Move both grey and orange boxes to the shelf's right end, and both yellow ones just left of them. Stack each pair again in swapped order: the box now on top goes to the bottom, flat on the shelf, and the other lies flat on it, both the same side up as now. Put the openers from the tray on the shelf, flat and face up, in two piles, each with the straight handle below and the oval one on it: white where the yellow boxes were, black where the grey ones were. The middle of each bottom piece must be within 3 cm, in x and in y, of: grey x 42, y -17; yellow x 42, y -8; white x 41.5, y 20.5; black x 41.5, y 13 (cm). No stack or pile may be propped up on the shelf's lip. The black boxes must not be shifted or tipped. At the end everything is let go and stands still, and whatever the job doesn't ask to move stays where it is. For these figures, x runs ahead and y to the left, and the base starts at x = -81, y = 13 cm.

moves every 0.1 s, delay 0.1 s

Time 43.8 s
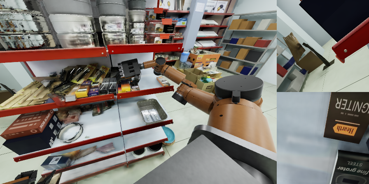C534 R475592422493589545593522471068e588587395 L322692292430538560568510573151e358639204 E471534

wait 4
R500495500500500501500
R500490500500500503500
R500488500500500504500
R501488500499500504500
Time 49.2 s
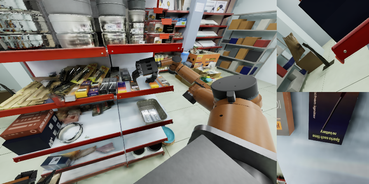C534 R508591433494589544593521469084e611587394 L322692292430538560568510573151e358639204 E472534

R472502489
R485504494
R494502498
hold
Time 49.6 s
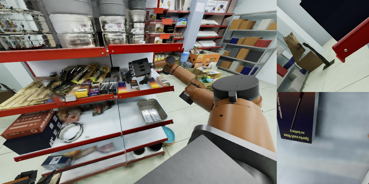C534 R495592428495589545592521468084e604588394 L322692292430538560568510573151e358639204 E471534

hold
hold
R501507500
R502513500
R501515499
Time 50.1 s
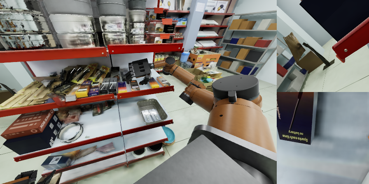C534 R495594428495589545592521468084e604589394 L322692292430538560568510573151e358639204 E471534

R500514499
R500508500
R500503500
R500501500500500500483
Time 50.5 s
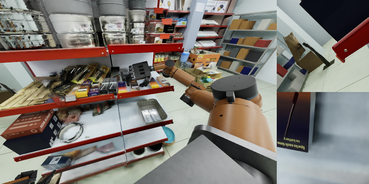C534 R495598427496589545592521468084e605591393 L322692292430538560568510573151e358639204 E471534

R500500500500500500483
hold
hold
hold
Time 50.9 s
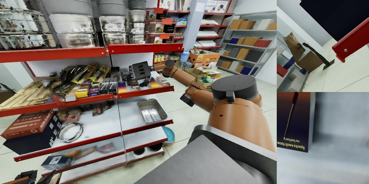C534 R495598427496589545592521468068e605591393 L322692292430538560568510573151e358639204 E471534

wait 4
R500495500
R500489500
R500487500
R500488500
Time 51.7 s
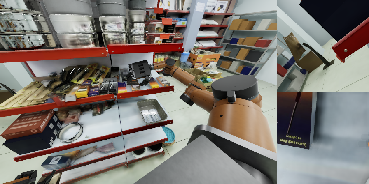C534 R495596427496590544593520468068e604590393 L322692292430538560568510573151e358639204 E471534

R500493500
hold
hold
hold
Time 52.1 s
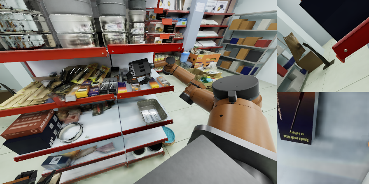C534 R495593427495589545592521468068e604588394 L322692292430538560568510573151e358639204 E471534

R500497501
R500493501501500498500
R507495503
R513498505
R530500511
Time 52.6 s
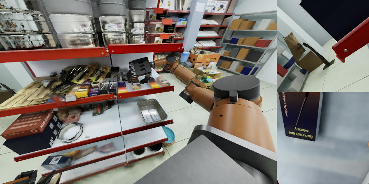C534 R496591428497589545593519468068e604586395 L322692292430538560568510573151e358639204 E471534

R544500516
R557500521499500501500
R565499524
R567499525
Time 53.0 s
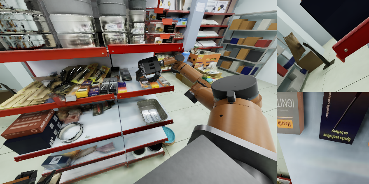C534 R517591435496589545593520469068e616585393 L322692292430538560568510573151e358639204 E472534

R567499525500500501500
R565500523
R562499522
R548499518
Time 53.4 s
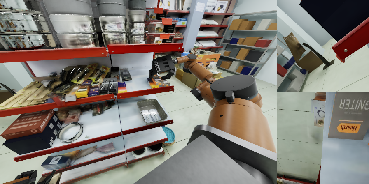C534 R546591445495589545593521470068e626581391 L322692292430538560568510573151e358639204 E472534

R534499513
R519504507
R508508503
R502506501
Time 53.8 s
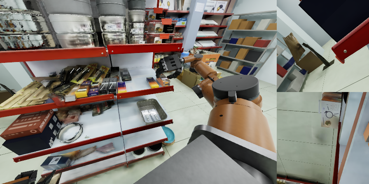C534 R558591450495589545593521469068e628577391 L322692292430538560568510573151e358639204 E472534

R500502500
R500501500500499500517
R500501500500499500517
R500500500500500501505
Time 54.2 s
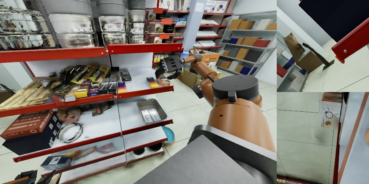C534 R558592450495589545593521470081e628578391 L322692292430538560568510573151e358639204 E472534

hold
hold
hold
hold
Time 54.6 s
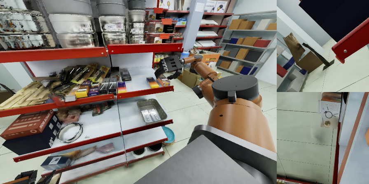C534 R558592450494589545593521470084e628578391 L322692292430538560568510573151e358639204 E472534

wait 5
R500497500500500501500
R500494500500500503500
R500487500500500506500
R501483500499500508500
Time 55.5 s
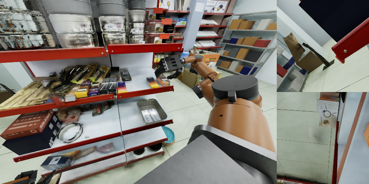C534 R558591450492589545592523470084e628578391 L322692292430538560568510573151e358639204 E472534

R501486501499500507500
R501491501500500504500
R494496498
R488499495
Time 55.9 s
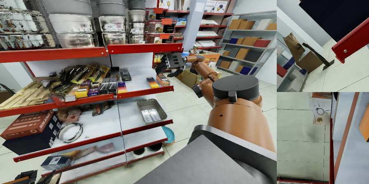C534 R559585450484588544590531470084e628578391 L322692292430538560568510573151e358639204 E472534

R474501490
R462501486
R449502480499500500500e498512497
R440502477e492511499
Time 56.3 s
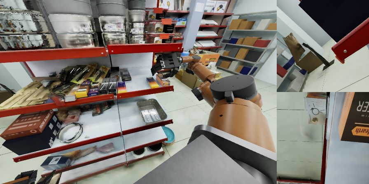C534 R545584446484588544590532469084e627583390 L322692292430538560568510573151e358639204 E472534

R439504475
R438501476
R437501476499499500500
R437500476
